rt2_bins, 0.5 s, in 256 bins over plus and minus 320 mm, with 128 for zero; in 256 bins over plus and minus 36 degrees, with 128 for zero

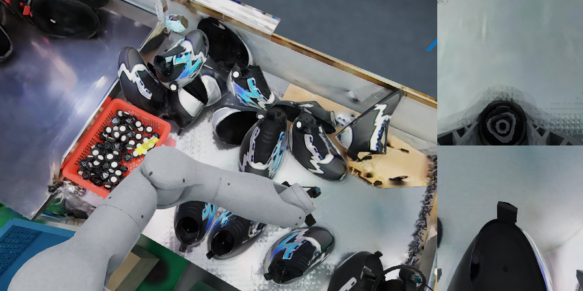R 311 -370 127, 47 3 -88, 15 -99 4, 82. L 416 -131 2, 33 -19 -93, -51 -86 0, 28. Camera 152 15 992, 31 16 -94, 45 -89 0

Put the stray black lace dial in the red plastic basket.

0 128 128 128 128 128 128 0 125 132 172 128 128 128 255
